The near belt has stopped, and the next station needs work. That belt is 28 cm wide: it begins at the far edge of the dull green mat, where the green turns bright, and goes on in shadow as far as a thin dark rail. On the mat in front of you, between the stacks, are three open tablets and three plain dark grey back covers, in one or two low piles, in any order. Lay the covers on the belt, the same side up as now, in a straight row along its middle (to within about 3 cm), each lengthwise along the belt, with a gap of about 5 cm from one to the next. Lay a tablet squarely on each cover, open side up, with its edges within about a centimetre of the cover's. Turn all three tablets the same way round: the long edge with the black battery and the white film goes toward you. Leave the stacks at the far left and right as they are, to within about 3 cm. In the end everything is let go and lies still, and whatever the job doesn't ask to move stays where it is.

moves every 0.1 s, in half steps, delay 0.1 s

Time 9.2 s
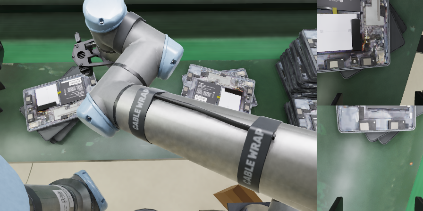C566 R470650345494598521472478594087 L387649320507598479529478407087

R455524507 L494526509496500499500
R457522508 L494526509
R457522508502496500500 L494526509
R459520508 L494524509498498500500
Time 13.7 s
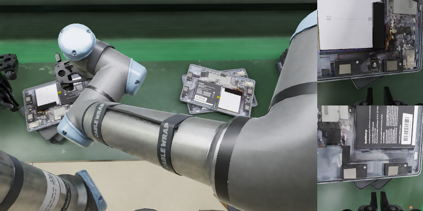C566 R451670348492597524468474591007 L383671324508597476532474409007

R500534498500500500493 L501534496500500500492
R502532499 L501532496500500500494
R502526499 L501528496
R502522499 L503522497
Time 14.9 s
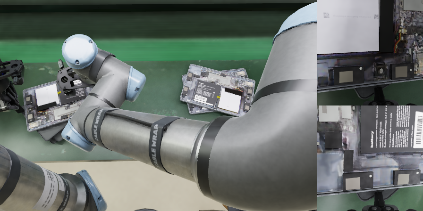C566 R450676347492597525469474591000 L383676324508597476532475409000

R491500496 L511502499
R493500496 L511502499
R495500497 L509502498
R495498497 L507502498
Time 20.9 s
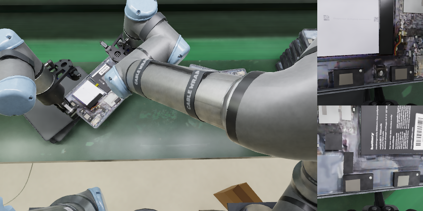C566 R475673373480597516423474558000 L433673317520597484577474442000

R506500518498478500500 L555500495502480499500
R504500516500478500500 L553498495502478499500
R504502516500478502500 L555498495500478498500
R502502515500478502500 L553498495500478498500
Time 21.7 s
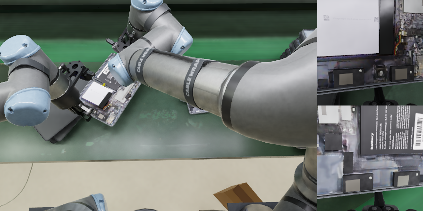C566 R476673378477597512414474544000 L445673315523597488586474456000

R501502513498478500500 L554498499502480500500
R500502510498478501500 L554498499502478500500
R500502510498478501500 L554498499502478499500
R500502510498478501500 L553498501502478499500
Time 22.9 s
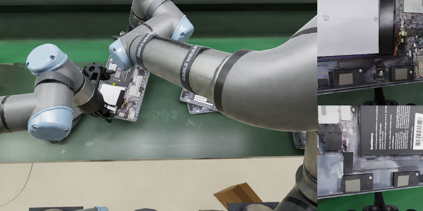C566 R477673383475597506405475520000 L463673315525597494595474480000

R497502503498478501500 L552498505502478500500
R497502503498478500500 L552498507502478499500
R498502501498478500500 L550498506502478499500
R498502501498478500500 L550498506502478499500
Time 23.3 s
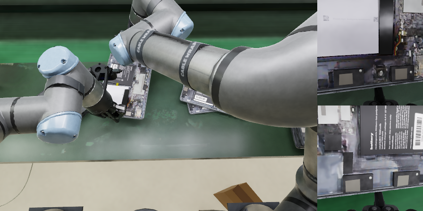C566 R476673384475597504404474511000 L469673315525597496596474489000

R496502501498478500500 L550498506502478499500
R496504501498478500500 L549498508502478499500
R496506499498478500500 L549502508500478500500
R496508499498478501500 L549504508500478500500
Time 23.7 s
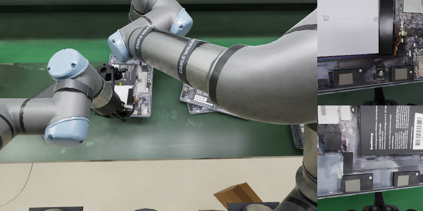C566 R476673385475597502403475504000 L474673315526597499597474497000

R498510500498478501500 L549506510500480500500
R498516500498480501500 L545510511502482500500
R498522500498482500500 L538516512502484500500
R499524498498484500500 L534518511502486500500
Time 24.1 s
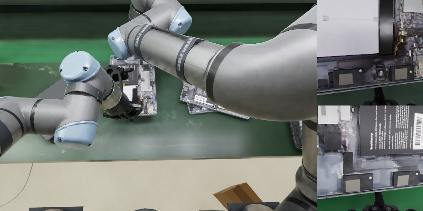C566 R475674385474597499404474494000 L480675316526597501596474506000

R499526498498486500500 L529520509502486499500
R499524496498488500500 L525520508502488499500
R499524496498490500500 L521520507502490499500
R500524494498490500500 L519518507502490500500
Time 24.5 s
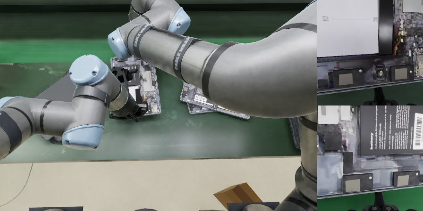C566 R475677386475597498404474489000 L483677316526597502596474511000

R500522494498492500500 L518516509502492500500
R500520494498492500500 L516514508502492500500
R499518496498492500500 L515514508502492500500
R499516496498494501500 L511510507502494500500
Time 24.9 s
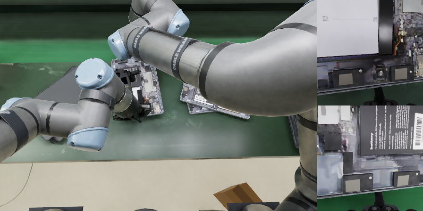C566 R475679386475597497404475486000 L486680317526597503596474514000

R500514494 L509508506
R501514494498496501500 L509508506502496500500
R501512494 L509508506
R501514494498496500500 L509508506502496500500
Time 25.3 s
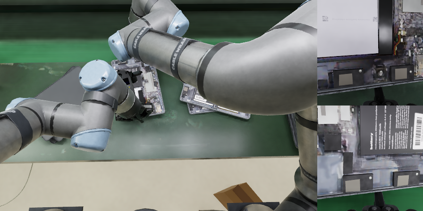C566 R475680386474597496405474484000 L487681317525597504595474516000

R501512494 L507506506
R501512494 L503506505
R501512494 L501504504
R501512494 L499506504
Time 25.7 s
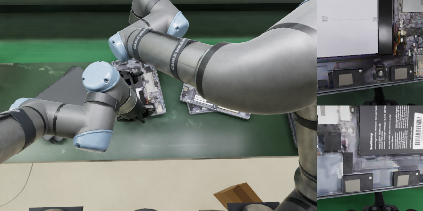C566 R475681386474597496405474483000 L488682317525597504595475517000

R501512494 L499506504
R501512494 L499506504
R501512494 L499506504
R502512492 L499506504
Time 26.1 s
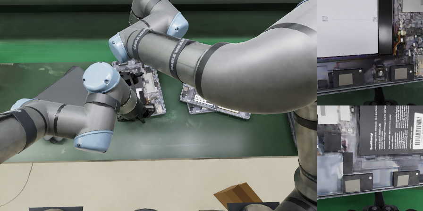C566 R475682386474597496405474483000 L488683318525597504595475517000

R502514492 L499506504
R504514493 L499506504
R502514492 L499506504
R502514492 L499506504
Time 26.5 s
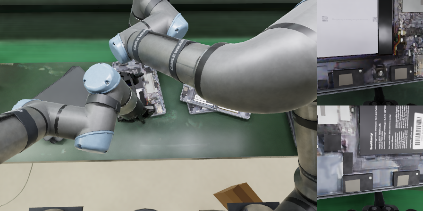C566 R475683386474597496405474483000 L488684318525597504595475517000

R502512492 L499506504
R502512492 L499504504
R502510492 L499502504
R502508492
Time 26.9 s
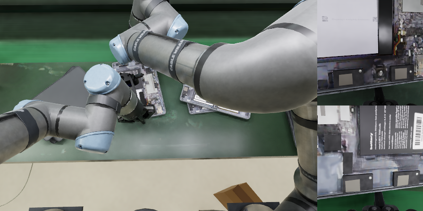C566 R475684386474597496405474483000 L488684318525597504595475517000

R502506492
R502506492
R502506492
R502506492
R502506492
R502506492
R502506492
R502506492
R502506492
R502506492 L499498504
R501500502 L500498494
R501496513 L502496484
R501484513 L502484484
R499470512 L502472484
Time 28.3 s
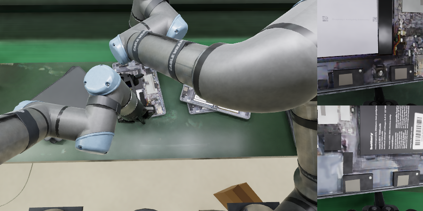C566 R475684386475597495405474483000 L488684317525597505595474517000

R502462509 L501466486
R501456504 L500460490
R497458503500502500500 L489464493498502500500
R495464503500506500500 L478468497500506500500
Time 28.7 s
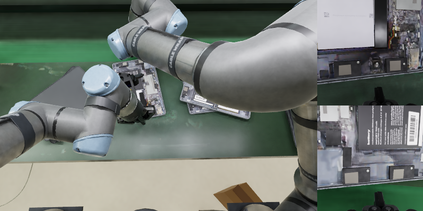C566 R475681387475597495405475483000 L488681316525597505595474517000

R491470504500508498500 L468476498500508502500
R489476503500510498500 L459480498500510502500
R485480502501512496500 L455484497500512502500
R485482502501512496500 L453486499499512504500
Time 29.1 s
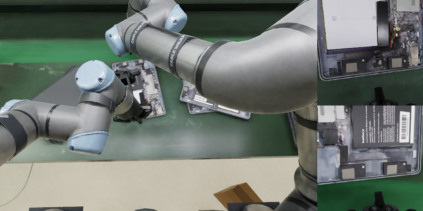C566 R473678388476597496404475486000 L484677315525597504596475514000

R485484502501512496500 L451488498499512504500
R485484502501514496500 L451490496499512504500
R485484502500514498500 L451490496499512504500
R485484500500514498500 L451490496499512504500
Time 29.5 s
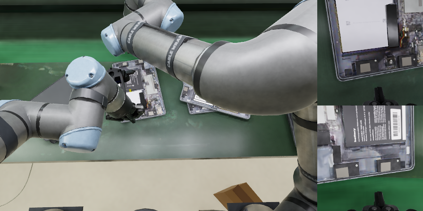C566 R472676388477597497403477491000 L479676316523597502597477509000

R485484500500512498500 L450490496499512504500
R485486500501512496500 L450490496499512504500
R486486499501512496500 L450490496499514504500
R484486498501512496500 L450490496500514502500
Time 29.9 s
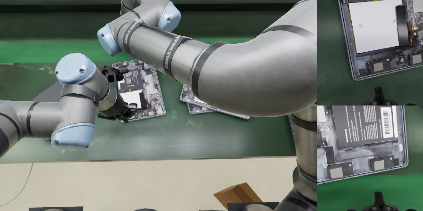C566 R470675388478598499402478496000 L473675315522598501598478504000

R484486498501514496500 L452490494500514502500
R484484498500514498500 L451490496500514502500
R484484498500514498500 L452490494499512504500
R486484497500514498500 L452492494499512504500
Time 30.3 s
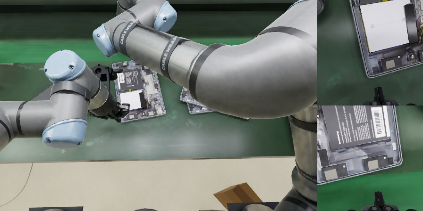C566 R468674388479598500402479501000 L468674315521598500598479499000

R486486497499512496500 L451492496499512504500
R486486497499512496500 L451492496501512504500
R484488496499512496500 L451492498501514504500
R485490494499514496500 L451494498501514504500
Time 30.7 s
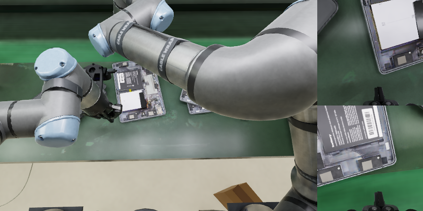C566 R466672388481598501402481507000 L461672315519598499598481493000

R485494494501514496500 L450496496501514504500
R485496492501514496500 L450498496500514502500
R485498492500514498500 L450500496500514502500
R485498492499514498500 L450500494500514502500
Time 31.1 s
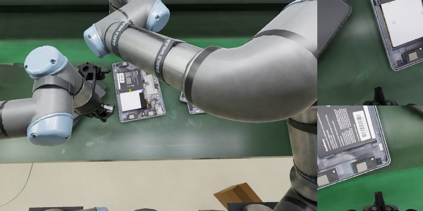C566 R464672387483598502402483513000 L455672315517598498598482487000

R485498492499514498500 L450502494499512504500
R485498492499514496500 L450502494499512504500
R486498490499514496500 L450502494499512504500
R486500490499512496500 L452502494501514504500
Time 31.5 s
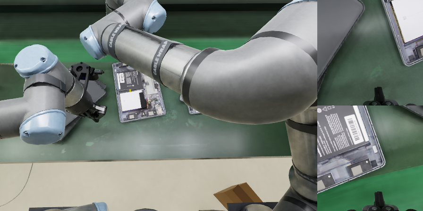C566 R463672386484599503403484518000 L450672315516599497597484483000

R486500490499512496500 L452502494501514504500
R486500488499514496500 L452502494501514502500
R486500488499514496500 L452502494500514502500
R484500488499514496500 L450502494500514502500
